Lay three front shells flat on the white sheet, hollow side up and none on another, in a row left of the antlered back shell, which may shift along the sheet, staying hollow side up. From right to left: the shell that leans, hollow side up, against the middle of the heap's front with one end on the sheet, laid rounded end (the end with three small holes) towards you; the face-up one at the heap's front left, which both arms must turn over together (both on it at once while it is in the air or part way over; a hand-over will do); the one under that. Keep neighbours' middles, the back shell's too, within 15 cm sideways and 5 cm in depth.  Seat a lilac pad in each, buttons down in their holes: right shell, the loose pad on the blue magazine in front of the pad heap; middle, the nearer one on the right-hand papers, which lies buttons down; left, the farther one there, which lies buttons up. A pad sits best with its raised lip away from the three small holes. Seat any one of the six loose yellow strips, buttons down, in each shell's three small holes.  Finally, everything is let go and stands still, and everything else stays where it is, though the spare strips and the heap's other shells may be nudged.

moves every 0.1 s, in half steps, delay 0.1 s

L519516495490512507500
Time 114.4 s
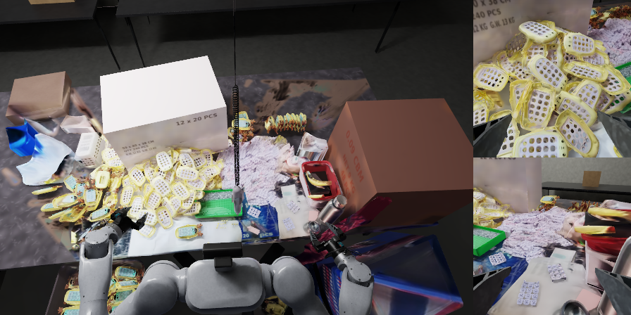C559 R588807345462530587591499541082e579759226 L387805361529557577594499465082e388762237

L537532492483524513500
L547538489478530514500
L547538489477530515500
L544540489478528517500
L546540488478530517500
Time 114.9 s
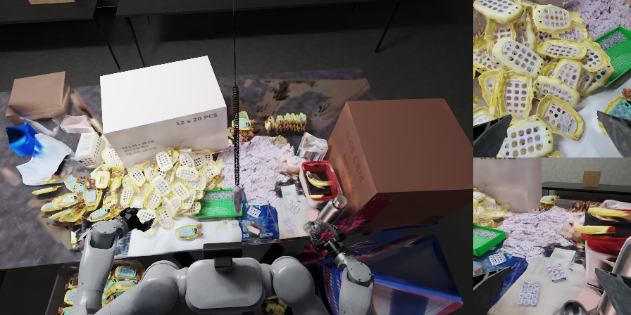C559 R588807345462530587591499541082e579759226 L396813359536571560584503446082e380755244

R476514511495494496494 L541534488481526515500
R453530524491486492494 L534526492485522514500
R437532530491482492488 L531524494487520513500
R459518522496488495488 L520516497493512508500
R459518522496488495488 L519516495493512508500
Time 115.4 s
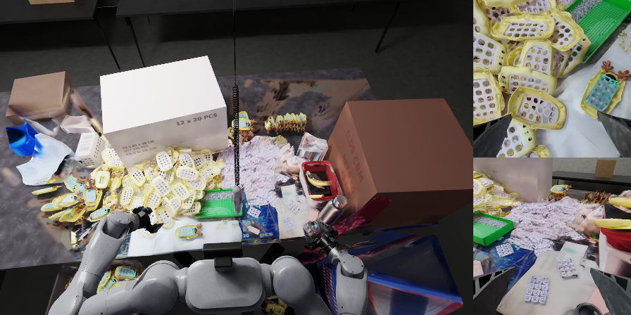C559 R581813348457537582588497548070e582759229 L405820357537583542571503430082e373746256

R451530528491486492490 L525522493489516511500
R437532533491482492493 L530522493488520514500
R459516522495488494500 L519514495492512509500
R459518522494488495500 L519516495492512509500
R449528526491486492500 L524522495491516512500
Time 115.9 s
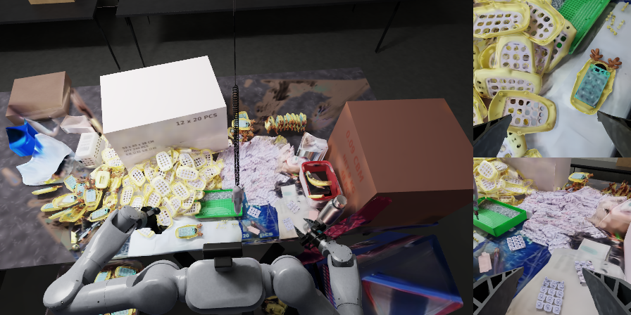C559 R570820354451545574582495557057e588761236 L411825355534589531562503422082e371738266

R439530532491482492500 L527524492489520516500
R460516523496488495500 L516518491493514510500
R461518525495488494500 L517518489493516510500
R452532526491486492500 L523524490491516514500
R442532532491482492500 L527526492491520517500
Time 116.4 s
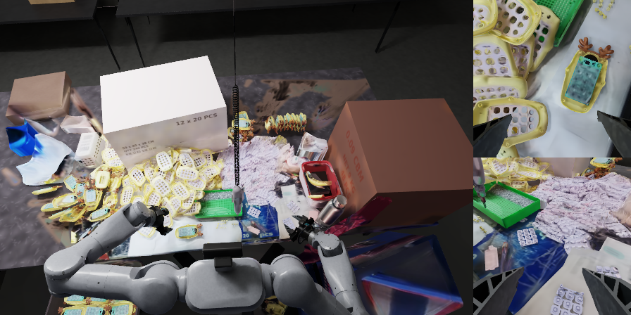C559 R558827359446554565575495567057e594763246 L416829354528594521551503414082e371725282

R464518522495488494500 L520518493493514510500
R465516524495488494500 L518518491493514510500
R453530528493486490500 L522522493493516513500
R443532534493484490500 L530524493492518516500
R465516527495490494500 L518516494496512511500
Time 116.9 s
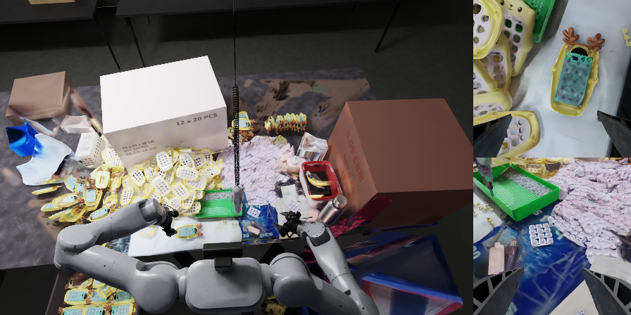C559 R545835365442562553565497576057e598767260 L422834353519597511539503408082e376719299

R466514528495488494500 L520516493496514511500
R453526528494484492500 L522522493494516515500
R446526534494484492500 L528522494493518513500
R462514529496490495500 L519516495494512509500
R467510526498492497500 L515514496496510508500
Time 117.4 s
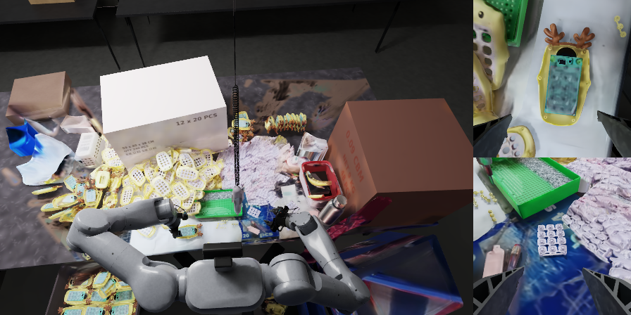C559 R535842370441569542556498583057e596773273 L428839351510599505526502403082e383718311

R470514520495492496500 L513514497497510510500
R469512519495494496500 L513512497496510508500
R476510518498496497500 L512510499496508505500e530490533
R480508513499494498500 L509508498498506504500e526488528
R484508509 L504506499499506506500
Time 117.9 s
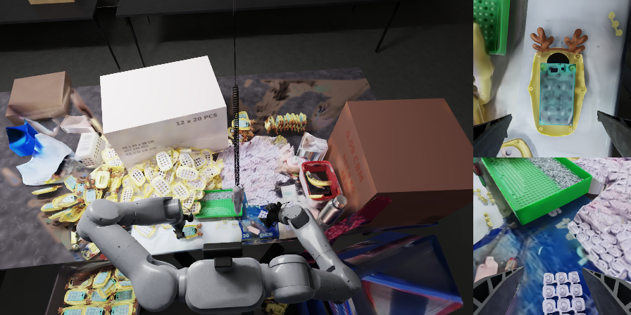C559 R528845374441573535550499586057e593778281 L431842350504600501519500402082e388718319

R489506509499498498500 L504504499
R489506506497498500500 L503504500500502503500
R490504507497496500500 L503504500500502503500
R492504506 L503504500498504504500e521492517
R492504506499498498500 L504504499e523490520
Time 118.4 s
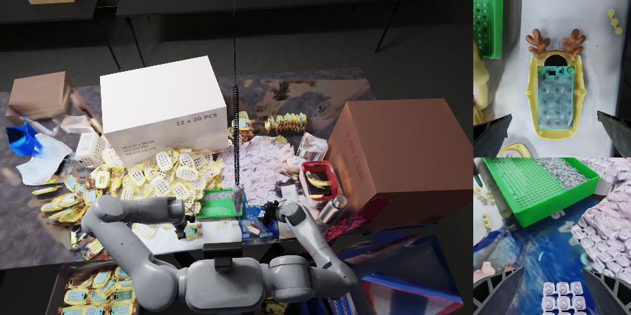C559 R525847376441574532548500588057e591779284 L432843350501600500516500401082e392717322

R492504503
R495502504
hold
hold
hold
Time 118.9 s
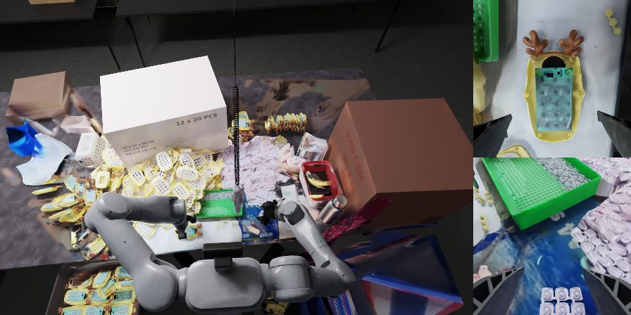C559 R524847376441574532547500588057e590780286 L432843350500600500515500401082e394716325

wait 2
L500524500501502502500
L499548498
L501550492
L501538494e523518523
L503520498500502500494e521504517
L498508497498502501494
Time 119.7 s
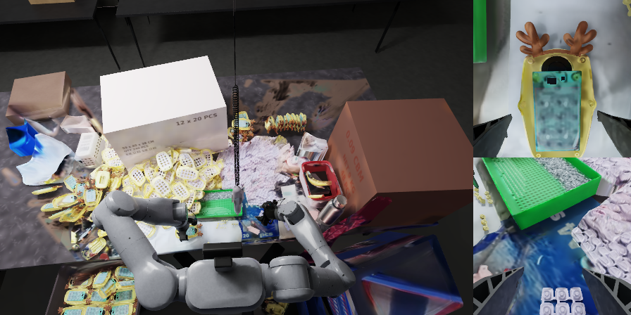C559 R524847376441574532547500588057e590780286 L432852350500600501514501401081e397721328

L500502497498500501488
L500500497498500501488
L500500497500500500488
L500500497500500500488
L500500497500500500490
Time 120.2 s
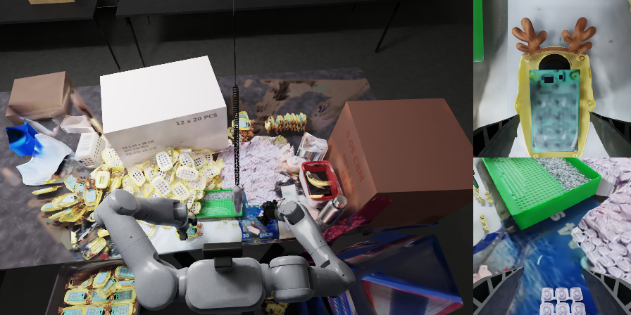C559 R524847376441574532547500588057e590780286 L432852350499600501513501401065e398721329

L500500497500500500494
L500500500500500500494
L500500500500500500494
L500500500500500500504
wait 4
L521496501
L544490502
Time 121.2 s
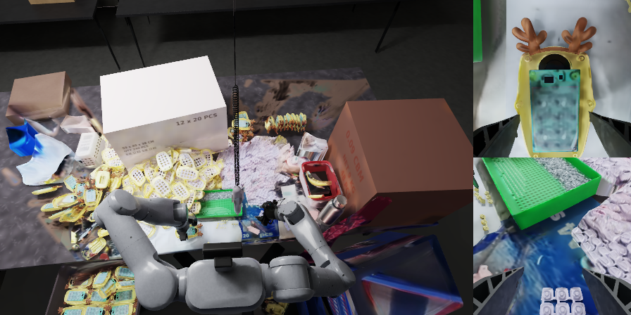C559 R524847376441574532547500588057e590780286 L433852350499600500514500401065e399721329

L555498503
L550508502e542504528
L527508499500502500514e533498520
L507502502500504500511
L498500501500500500507
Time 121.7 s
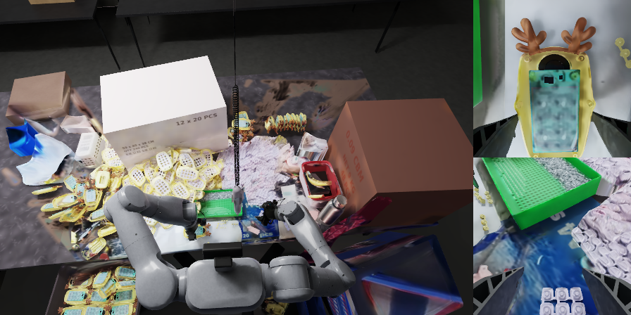C559 R524847376441574532547500588057e590780286 L443852350500600500513500401072e405722333

hold
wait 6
R524500492
R542500486500498500500
R549502485499496498500
R530504490 Le522486509
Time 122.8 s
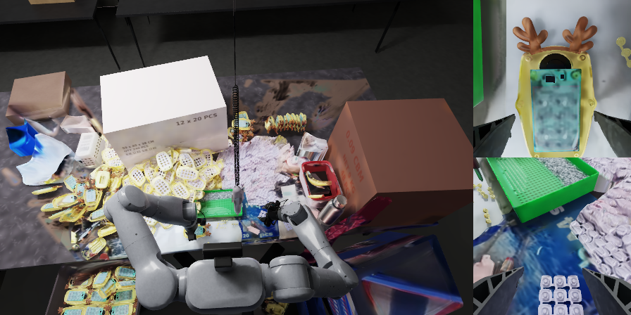C559 R529847375440574531546500589057e592778284 L442852350500600500513500401076e405721333

R525502493 L500488500e523474507
R524500492 L497478502
R527502492 L500478500
R521502494 L503482498
R516502495499498498500 L500484497
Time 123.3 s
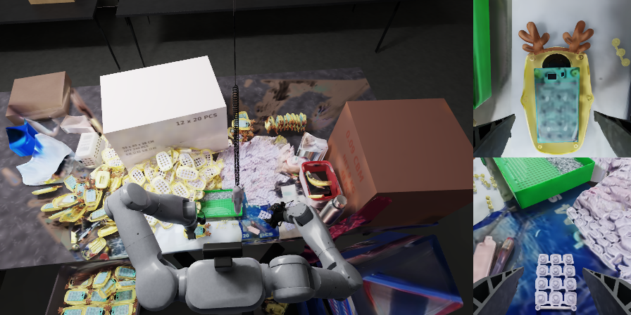C559 R535847373440574530545500589057e594776283 L442849351499600501513501401076e407717334

R514500495 L500488497e514478502
R515500496 L500490497e518480504
R513500497 L500488500
R514500495 L500488500
R510500497 L502492499
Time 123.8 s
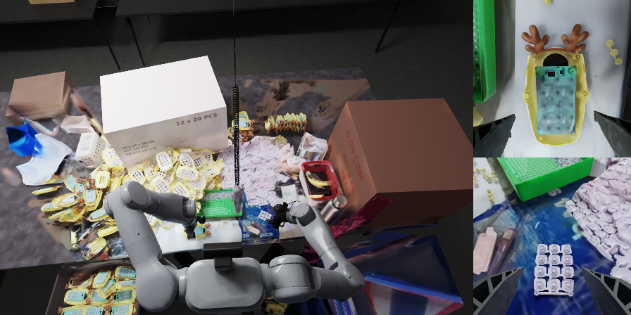C559 R538847372440575529544500590057e595774283 L442845351499600501513501401076e409713333

R506500498 L502496496
hold
hold
hold
hold
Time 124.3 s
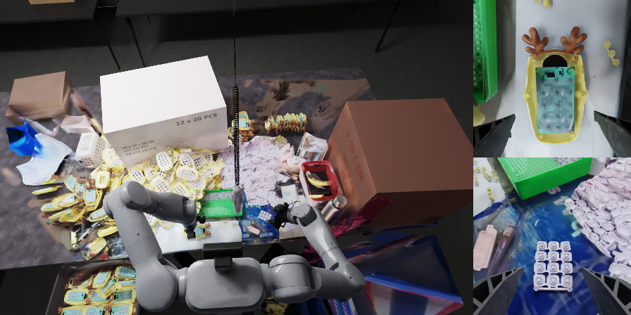C559 R539847372440575529545500590057e596774282 L442845351499600501513501401076e409712333

hold
hold
hold
L492496503503486498500
L483492508505470494500
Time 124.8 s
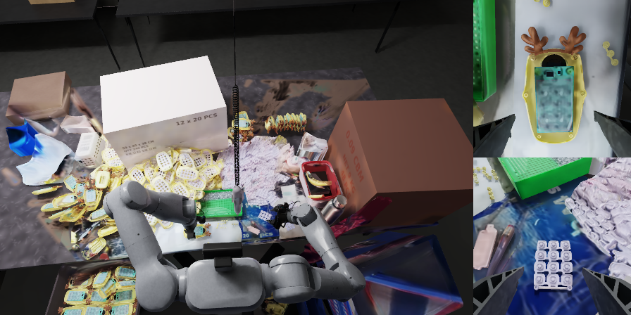C559 R539847372440575529545500590057e596774282 L442845350500600501515501401076e408712333

L478490507505464494500
L478490507506464495500
L479490506508464494500
L480488507507464492500
L480488507507464492500
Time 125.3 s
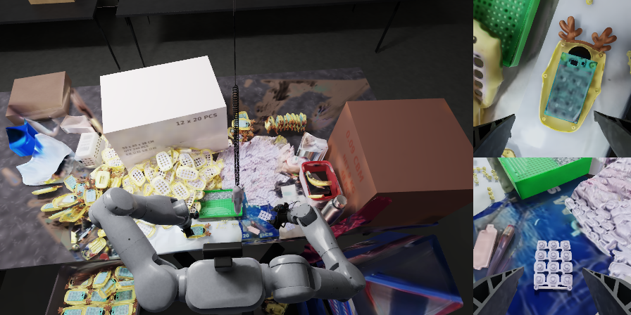C559 R539847372440575529545500590057e596774282 L437842352504600507545505411076e398713326

L479490509508464494500
L482490506508464494500
L483490508508464494500
L482492509508464494500
L480494507508464494500
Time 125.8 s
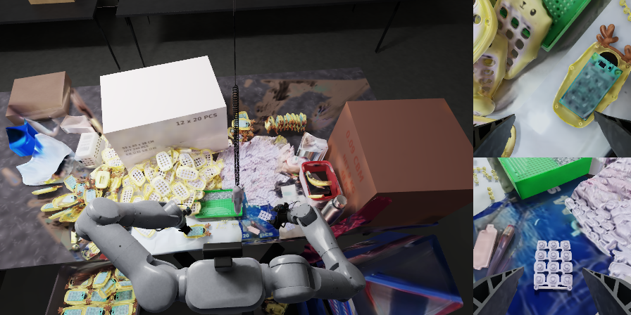C559 R539847372440575529545500590057e596774282 L432840354505599516572507431076e388714318

L480494507508464494500
L480494507509464496500
L482494509509464496500
L482496506508464497500
R494518502 L480498507508464497500
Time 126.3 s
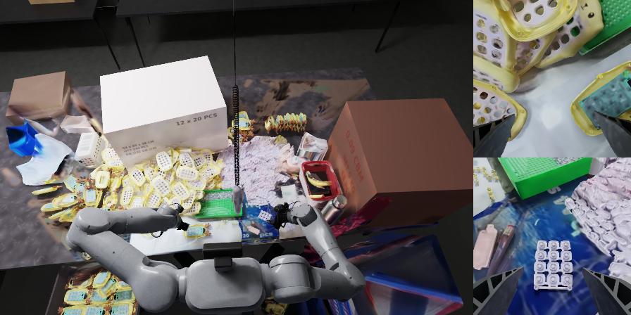C559 R539847372440575529545500590057e595774282 L426839356502597525591508459076e382717311

R489538506500500497500 L481500505508466497500
R491538504 L481502505509466498500
R494526505 L481504505509464498500
R499514506502500499494 L482506503509464498500
R500506503500500500494 L481506505508464501500e504504509
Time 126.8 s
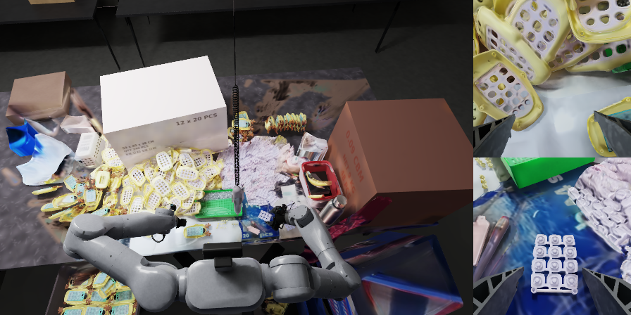C559 R537854372441575529544500590056e593777283 L421839358494594532599509492076e380720307

R500502503500500500488 L481508502508466501500e511502517
R501502502500500500488 L480508503508468504500
R500502503500500500488 L478510501507466502500
R501502502499502498490 L482510506508466501500
R500502500499500498494 L479510506508466501500e517506525
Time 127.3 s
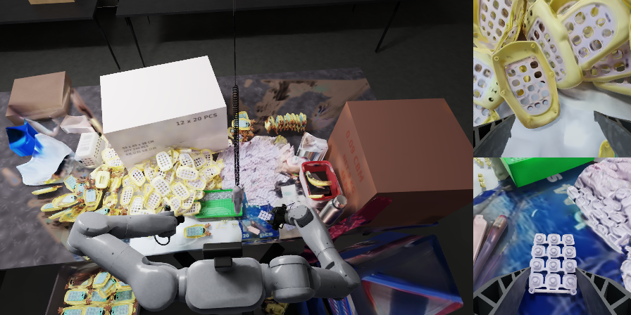C559 R537854373441575529544500590043e593777284 L415840360481591536596510525076e381722310

R500500500500500500494 L481510505507466502500e520502530
R500490500500500500494 L484506505505476504500
R502484499500500500504 L491506504504484502500
R500480500 L494504502503488500500
R502484499 L496502501503492500500e519488521
